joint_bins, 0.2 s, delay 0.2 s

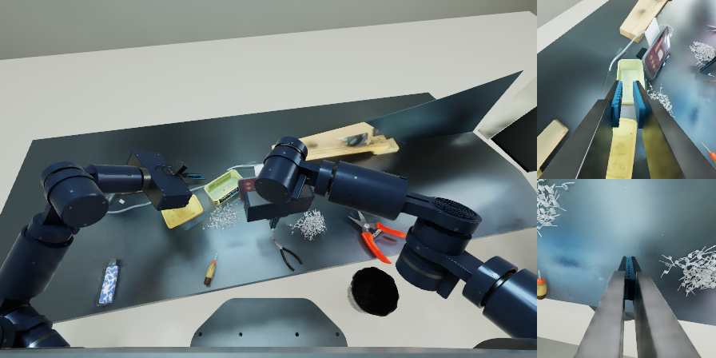R joints 151 -115 11 46 61 -83 -125, 439 -11 42, -5 10 -99, 24 -97 -11, 0. L joints -95 -85 125 -121 -16 78 8, 536 192 129, 46 -54 -71, -76 -65 0, 13. Torso joints 555. Base. Head 0 57. Camera 157 -1 720, 54 0 -84, 0 -100 0

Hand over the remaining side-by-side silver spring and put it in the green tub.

130 129 138 125 134 125 144 0 128 128 128 128 128 128 128 32 128 128 128 128 128 128
